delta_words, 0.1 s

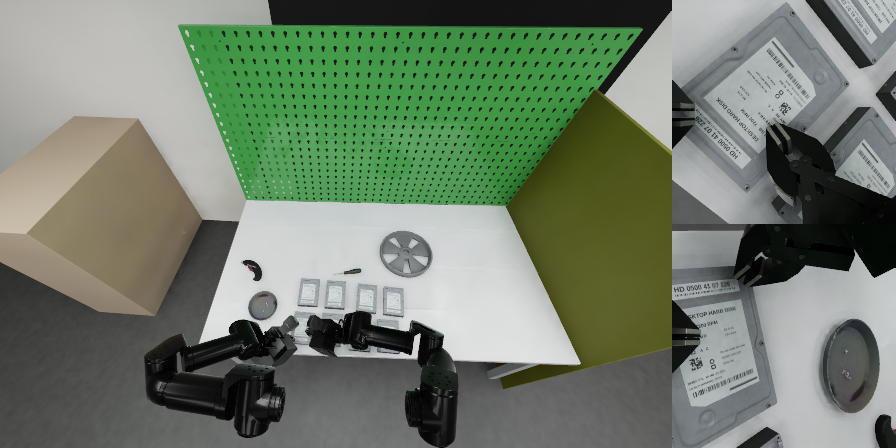R -128 1252 358, -69 68 25, 33 -1 94, 0. L -205 1249 322, 32 91 27, 65 0 -76, 4. Camera 1299, 0 79 62, 100 0 0

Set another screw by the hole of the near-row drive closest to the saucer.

R left 4 down 1 away 3 L left 2 down 2 away 4 tipaway 0 close 4
